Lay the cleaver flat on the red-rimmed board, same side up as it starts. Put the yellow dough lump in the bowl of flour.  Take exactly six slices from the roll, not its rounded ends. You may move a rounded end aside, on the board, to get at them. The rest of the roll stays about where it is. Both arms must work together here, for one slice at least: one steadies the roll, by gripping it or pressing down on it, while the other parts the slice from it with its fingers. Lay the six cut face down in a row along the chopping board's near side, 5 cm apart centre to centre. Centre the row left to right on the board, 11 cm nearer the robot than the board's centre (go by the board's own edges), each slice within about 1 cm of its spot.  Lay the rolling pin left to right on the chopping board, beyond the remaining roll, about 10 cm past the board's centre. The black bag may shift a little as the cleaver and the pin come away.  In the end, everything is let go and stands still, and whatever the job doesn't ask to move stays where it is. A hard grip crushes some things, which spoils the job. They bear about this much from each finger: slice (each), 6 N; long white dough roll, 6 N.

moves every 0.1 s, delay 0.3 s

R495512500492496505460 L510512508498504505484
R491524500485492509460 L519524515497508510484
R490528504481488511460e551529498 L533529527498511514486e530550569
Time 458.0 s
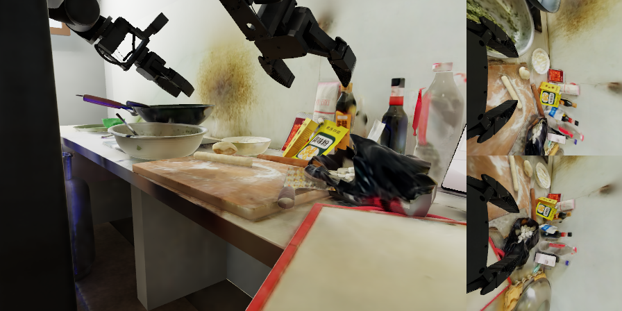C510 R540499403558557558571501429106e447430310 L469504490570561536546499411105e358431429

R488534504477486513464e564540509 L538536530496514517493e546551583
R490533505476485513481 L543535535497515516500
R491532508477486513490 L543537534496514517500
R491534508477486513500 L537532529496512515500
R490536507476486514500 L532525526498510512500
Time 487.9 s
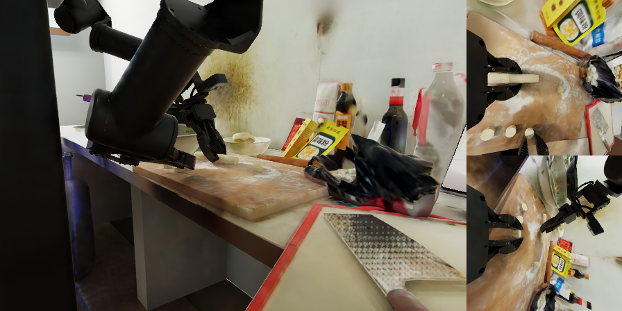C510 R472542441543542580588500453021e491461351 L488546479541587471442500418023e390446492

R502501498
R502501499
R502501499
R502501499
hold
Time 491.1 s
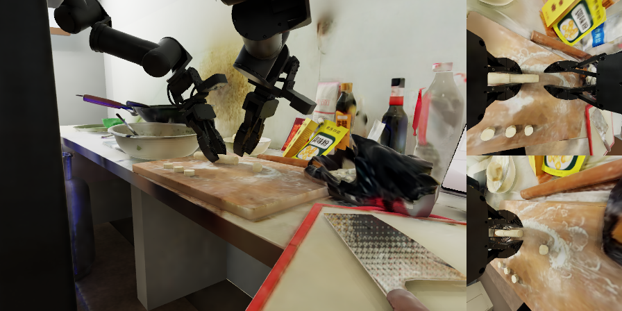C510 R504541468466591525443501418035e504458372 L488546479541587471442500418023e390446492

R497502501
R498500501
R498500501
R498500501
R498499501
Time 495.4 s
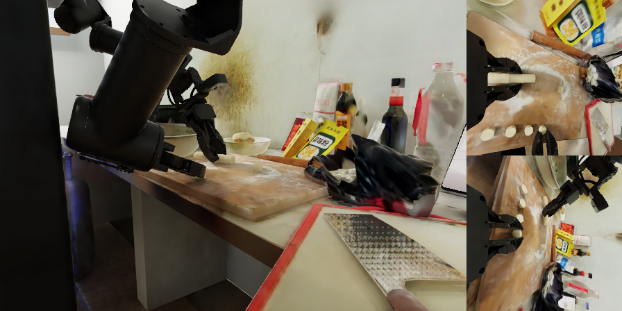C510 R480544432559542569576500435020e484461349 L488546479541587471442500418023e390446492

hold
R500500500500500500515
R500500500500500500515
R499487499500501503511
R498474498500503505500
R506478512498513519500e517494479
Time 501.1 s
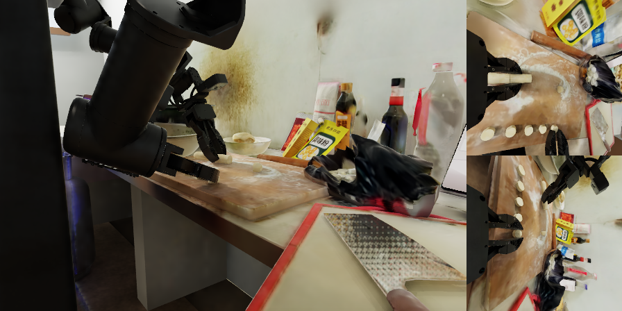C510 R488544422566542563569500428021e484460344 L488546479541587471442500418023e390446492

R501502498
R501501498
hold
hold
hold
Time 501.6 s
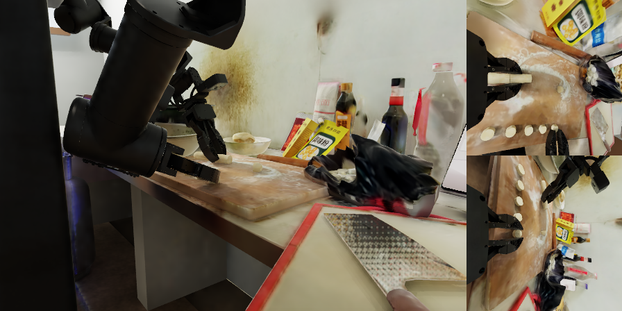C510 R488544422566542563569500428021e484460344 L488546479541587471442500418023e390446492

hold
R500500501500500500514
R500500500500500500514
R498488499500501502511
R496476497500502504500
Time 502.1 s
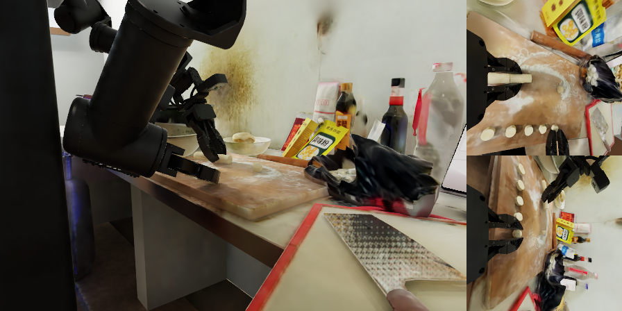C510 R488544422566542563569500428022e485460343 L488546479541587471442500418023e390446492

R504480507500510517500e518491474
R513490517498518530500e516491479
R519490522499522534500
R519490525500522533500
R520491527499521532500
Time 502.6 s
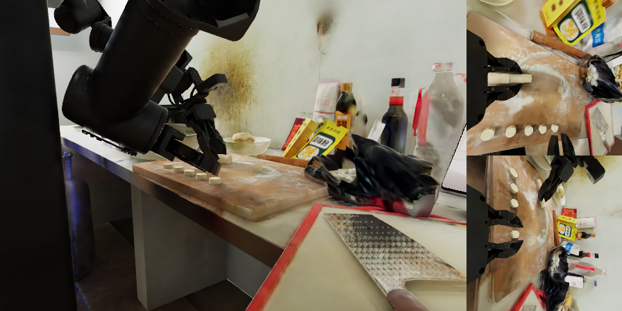C510 R490540423561560551556513418034e492458337 L488546479541587471442500418023e390446492

R521490530499521532500
R522490531499521532500e512501512
R522491533500522532500e508503516
R519492536499523532500
R519493539499522531500
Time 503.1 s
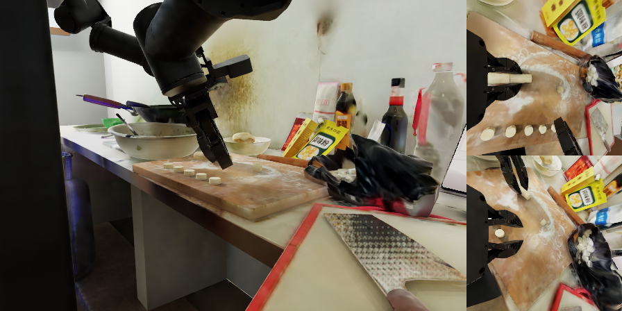C510 R497538434527592528506528404034e501457340 L488546479541587471442500418023e390446492

R516496549499521530500
R513500553498520529500
R505503557498517525500
R502506556498515521500
R495514539499509513500
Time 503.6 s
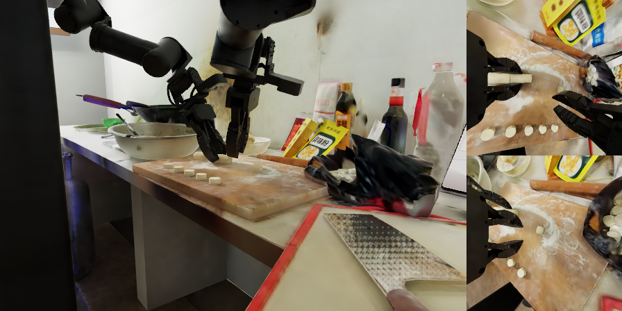C510 R500537452483596523460515410034e503459353 L488546479541587471442500418023e390446492

R493521522500504505500e505494527
R491520508e507495514
R495515503
R497507502
R497502501
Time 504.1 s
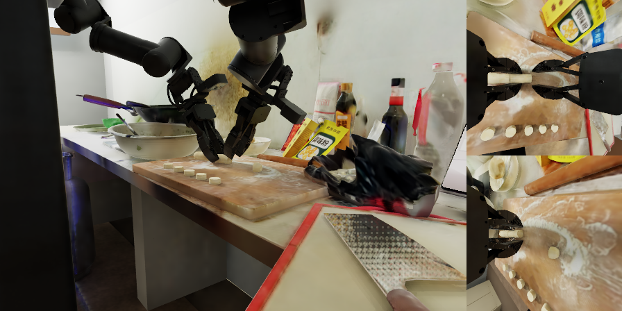C510 R498543472462589527442501418034e503458375 L488546479541587471442500418023e390446492

R498500501
R498500501
hold
hold
hold
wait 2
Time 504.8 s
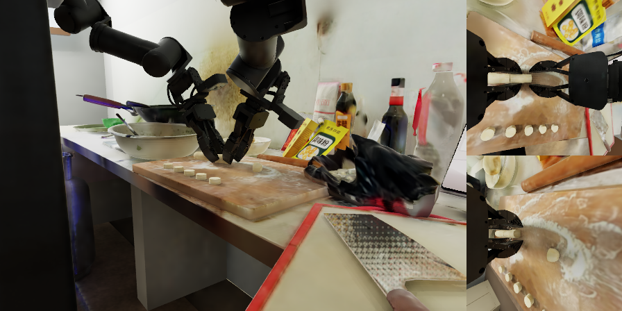C510 R497546472463589526443500418034e504457378 L488546479541587471442500418023e390446492

R500500500500500500485
R500499500500500500485
R500500500500500500488
R500500500500500500495e510497500
R503491497e514497494
R508481494
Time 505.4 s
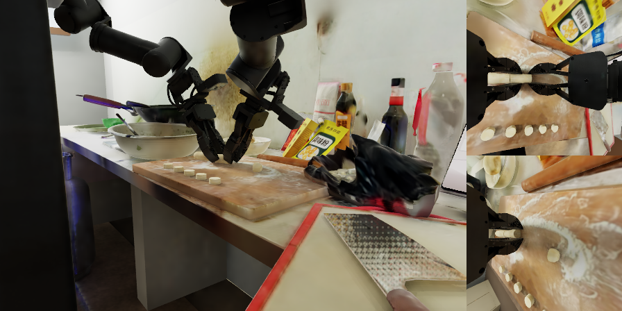C510 R497546473463589526443500418022e505457377 L488546479541587471442500418023e390446492

R508480483499495489500
R506483470498490479500
R493489460498485473500
R490496454498482468500
R486499450497481467500
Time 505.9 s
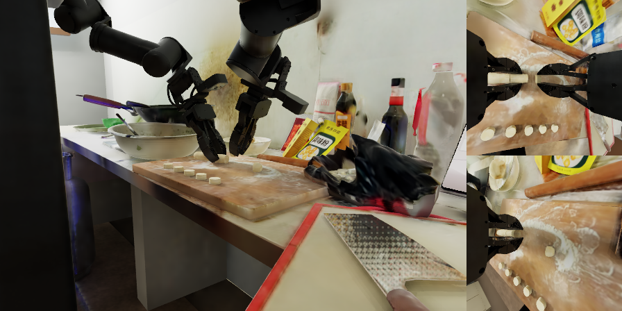C510 R501539468472593524447506415021e508457372 L488546479541587471442500418023e390446492

R486500449496481468500e502499483
R487503449495481468500e497501486
R490504450495481466500
R490508448495482466500
R490510447495482467500
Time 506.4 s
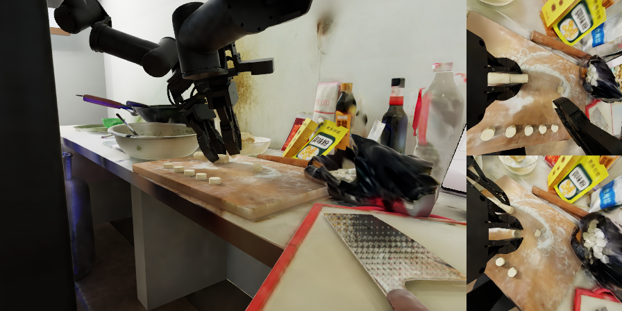C510 R500535446527594519485524404021e508458359 L488546479541587471442500418023e390446492

R491511447495482467500e464505467
R492513446494482467500e456503463
R495522451493487474500
R498526462495491481500
R501521483498496490500e466501500
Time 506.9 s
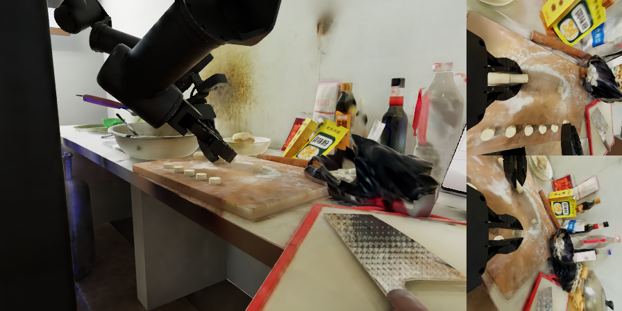C510 R497535422574557535536511407020e495460350 L488546479541587471442500418023e390446492

R501520492e471500499
R503512494
R503504495
R502501498
R502501498
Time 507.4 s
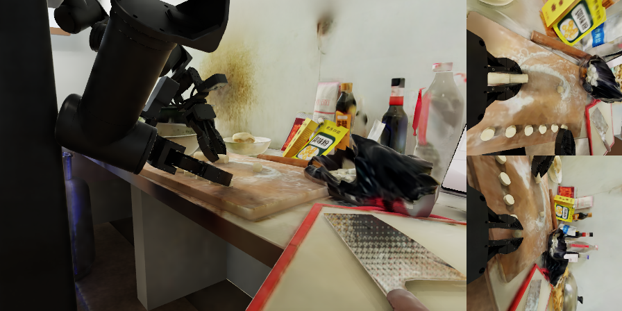C510 R496544413580545539544500410020e480461346 L488546479541587471442500418023e390446492

R502501498
R502501498
R502501499
hold
hold
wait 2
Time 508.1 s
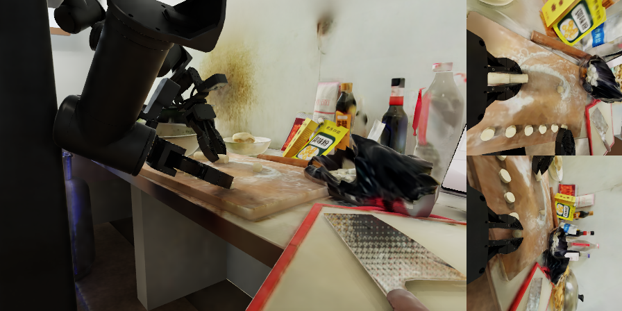C510 R496545412580545538543500410020e479461346 L488546479541587471442500418023e390446492

R500500500500500500515 L500499500500500500517
R500500500500500500515 L500499500500500500517
R499489499500500501511 L498488501500500500513
R498479498e505493471 L497475502500500500505
R500471497500499502500e507488460 L507469503501501499500
R504470490498502504500 L517468502502501499500
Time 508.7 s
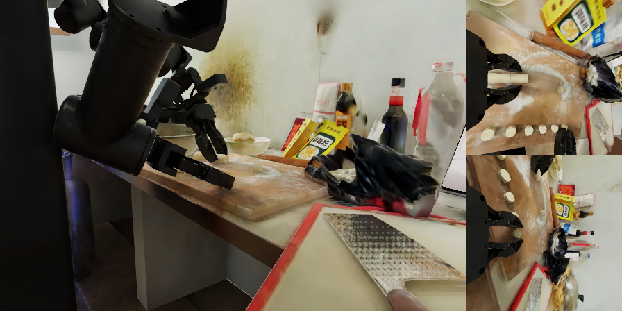C510 R496544412580546538543500410032e480460344 L488545479541587471442500418036e391446492

R509468491498502506500 L537477502504502499500
R511468494498501507500e515481462 L553486503506503498500
R510470494498500506500e507480464 L559491500506503498500
R510472491497501506500 L557493502506503498500
R506484495498501503500 L557493502506503498500
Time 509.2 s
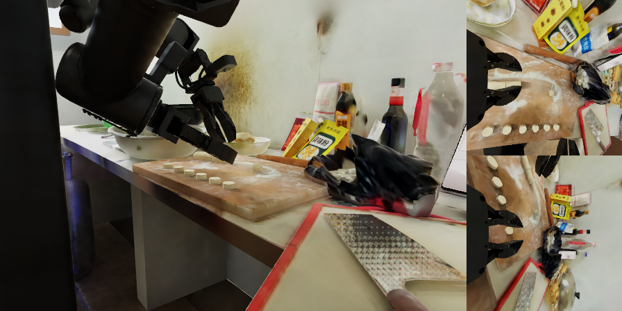C510 R498530410577552538544500410034e487455329 L498533481541588475441504419039e395445495

R504494500e490494490 L556494503506503499500
R501500500e483495491 L551503504505503499500
R500501497 L546513506505502499500
L529524508503501500500
L517528507
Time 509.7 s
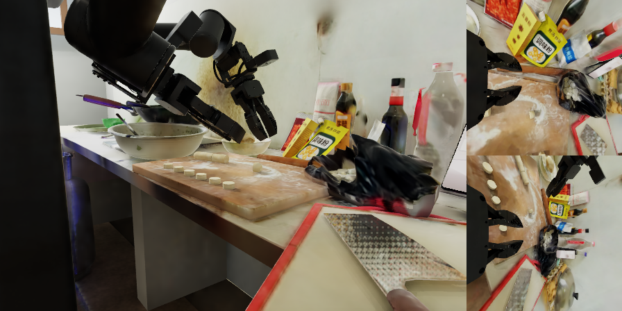C510 R501521408574557536544500410034e489449318 L527531482542589482437514423039e419450492

Re489497495 L505519507
Re490496494 L501506502
R500500497
hold
hold
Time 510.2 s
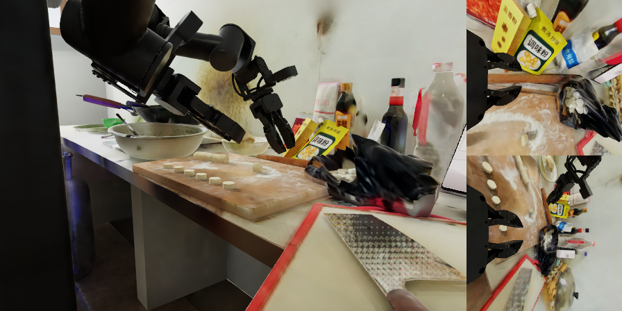C510 R500521408574557536543500410034e486448317 L538540485542589484436517425039e433450488

hold
hold
hold
hold
hold
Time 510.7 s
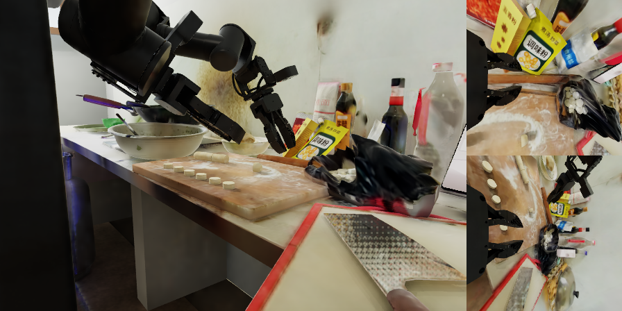C510 R501521408574557535543500410034e485448316 L538540485542589484436517425039e434450488

L505513498
L511526497
L509528497500499501500
L507523499
L504512500501499500461
L501503501501500500461
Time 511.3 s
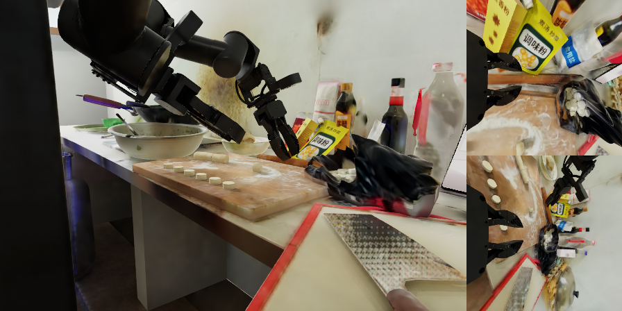C510 R501521407574557535543500410034e484448316 L541547483543589484436517425039e438451485

L499500501500500500471
L499501501500500500472
L499501501500500500472e502497505
Le502497505
L495492505503500504490
L492485507505500507490
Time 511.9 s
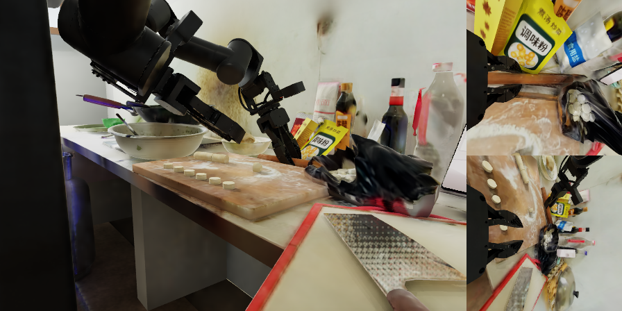C510 R501521408574557535543500410034e484448316 L543551483543589485437518424029e442450483

L491480509506500506490
L489479510505501505490
L483480511504501504490
L480481512503501503490
L472485504499504500490
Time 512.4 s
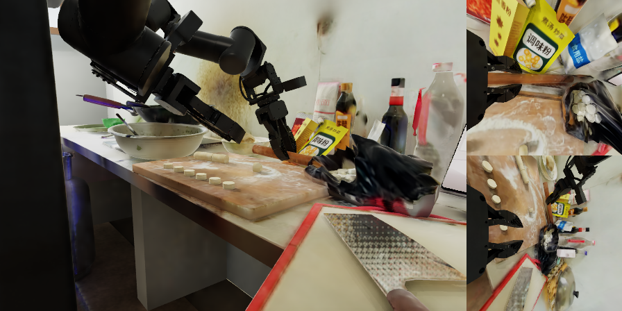C510 R501521408574557535543500410034e484448316 L538545487535593491436517425029e440449487

L466489495497506497490
L460495486495507496490
L462497479494507495490
L466503474494507495490
L470507469494508496490
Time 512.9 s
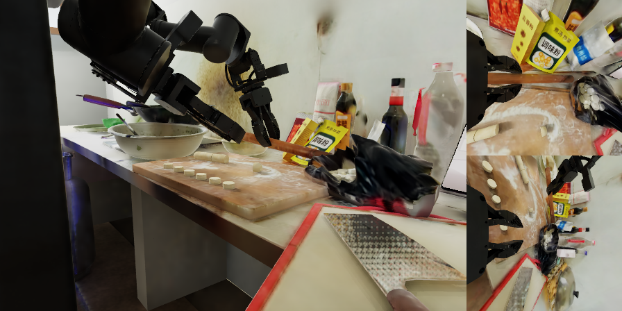C510 R501521408574557535543500410034e484448316 L523537490535593490431518430029e425447496

L477515472495506498490
L484521480496504498490
L491521488497502499490
L494519494
L498510495
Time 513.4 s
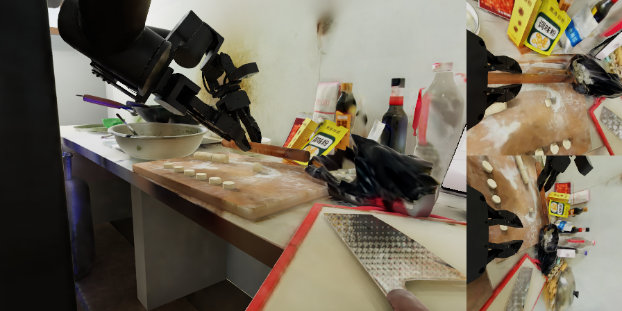C510 R501521408574557535543500410034e484448316 L512540480540590480425519436029e410447498

L499504495
L499501495
L499501495
L499501496
L499501496
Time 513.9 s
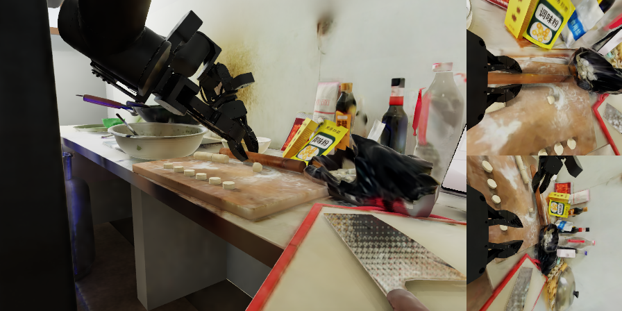C510 R501521408574557535543500410034e484448316 L510545479540589479425518437029e410448496

L499501496
L499500498
hold
hold
hold
hold
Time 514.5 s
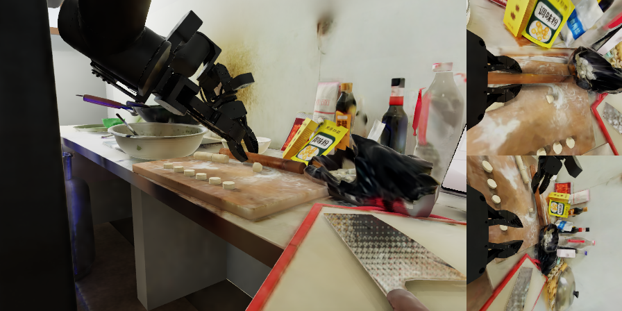C510 R501521408574557535543500410034e484448316 L510545478540589478425518436029e410448496

L500500500500500500514
L500500500500500500510
L500500500500500500508
hold
L496490503
L492481505
L490473506
